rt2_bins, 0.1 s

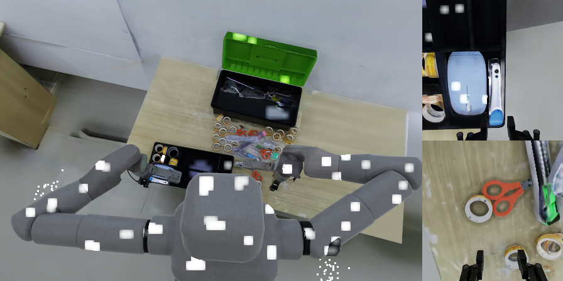R 226 -217 42, 0 0 -100, 95 -32 0, 44. L 232 298 72, 0 0 -100, -98 17 0, 26. Camera -9 24 1211, 33 2 -94, 1 -100 -2

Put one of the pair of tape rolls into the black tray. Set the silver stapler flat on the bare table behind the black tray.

0 130 125 128 128 128 123 96 128 128 128 128 128 128 161
